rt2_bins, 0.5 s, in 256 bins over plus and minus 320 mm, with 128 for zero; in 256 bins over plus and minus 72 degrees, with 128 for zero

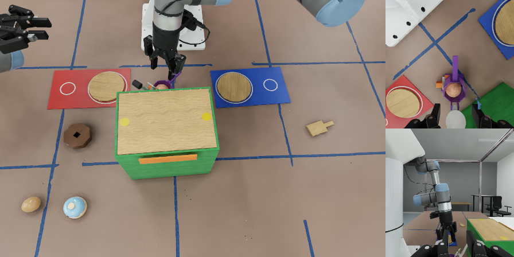R 350 -310 342, 1 100 0, 100 -1 1, 36. L 338 -35 147, 16 -13 -98, 63 77 0, 63. Camera 844 2 810, -41 7 -91, 6 100 4

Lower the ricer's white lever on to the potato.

0 128 128 128 128 128 128 150 154 106 138 128 128 128 114
